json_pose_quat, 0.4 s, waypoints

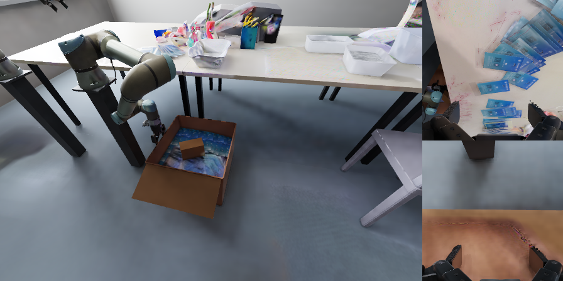R 19 -586 -424, 0 0 -100, 100 -8 0, 87. L 416 93 274, 3 -57 -82, 100 6 0, 88. Camera -739 -1131 450, 68 15 -72, 20 -98 -2
{"right": {"position": [0.019, -0.586, -0.424], "rotation": [0.001, 0.735, 0.678, -0.001], "gripper": 0.087}, "left": {"position": [0.416, 0.093, 0.274], "rotation": [0.218, 0.654, 0.694, -0.208], "gripper": 0.088}}

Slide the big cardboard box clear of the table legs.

{"right": {"position": [0.017, -0.589, -0.436], "rotation": [0.004, 0.732, 0.682, -0.005], "gripper": 0.088}, "left": {"position": [0.416, 0.094, 0.274], "rotation": [0.219, 0.653, 0.694, -0.209], "gripper": 0.087}}
